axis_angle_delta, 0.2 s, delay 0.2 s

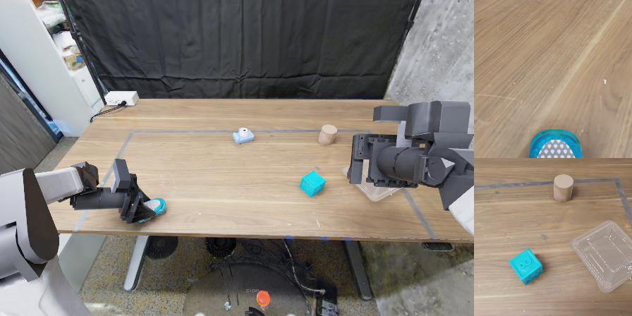R 338 -275 222, 74 -6 -67, -7 -100 1, 73. L 370 295 27, 39 -73 -55, -86 -51 7, 48. Camera 12 11 625, 69 2 -72, 2 -100 -1

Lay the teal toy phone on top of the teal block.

right position: -0.7 -4.6 0.0; rotation: 0.00 0.00 -1.00 8.0
left position: 1.3 -5.2 7.0; rotation: 0.23 -0.84 0.49 2.6; gripper: 0.4
